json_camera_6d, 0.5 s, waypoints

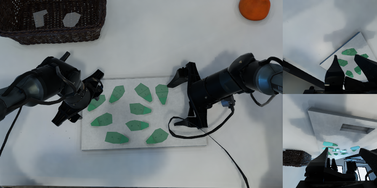R 89 24 838, -59 30 75, 14 95 -28, 96. L -141 30 842, 8 30 95, 64 -75 18, 56. Camera 851, -3 -32 -95
{"right": {"position": [0.089, 0.024, 0.838], "rotation": [0.797, 0.060, 0.600, 0.137, 0.951, -0.277], "gripper": 0.096}, "left": {"position": [-0.141, 0.030, 0.842], "rotation": [-0.769, -0.591, 0.245, 0.635, -0.751, 0.182], "gripper": 0.056}}

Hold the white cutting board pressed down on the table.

{"right": {"position": [0.087, 0.026, 0.842], "rotation": [0.787, 0.174, 0.593, 0.049, 0.939, -0.340], "gripper": 0.095}, "left": {"position": [-0.143, 0.020, 0.842], "rotation": [-0.806, -0.552, 0.215, 0.589, -0.784, 0.196], "gripper": 0.054}}
